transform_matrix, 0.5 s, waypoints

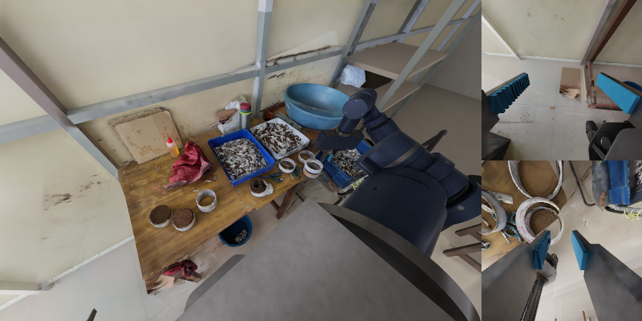R 270 -683 97, 0 1 -100, -61 -79 -1, 28. L 414 424 -108, 72 -1 -69, 0 -100 1, 92. Base. Head -38 50. Camera 139 -50 656, 51 -41 -76, -62 -78 1
right matrix: 0.789 -0.615 -0.002 0.270 -0.615 -0.789 0.010 -0.683 -0.008 -0.006 -1.000 0.097; gripper: 0.028
left matrix: 0.693 0.000 0.721 0.414 0.008 -1.000 -0.008 0.424 0.721 0.012 -0.693 -0.108; gripper: 0.092
base: 0.000 0.000 0.000
head: -0.662 0.870

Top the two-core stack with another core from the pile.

right matrix: 0.788 -0.616 0.003 0.273 -0.616 -0.788 0.002 -0.690 0.001 -0.003 -1.000 0.053
left matrix: 0.693 0.000 0.721 0.414 0.008 -1.000 -0.008 0.424 0.721 0.011 -0.693 -0.108
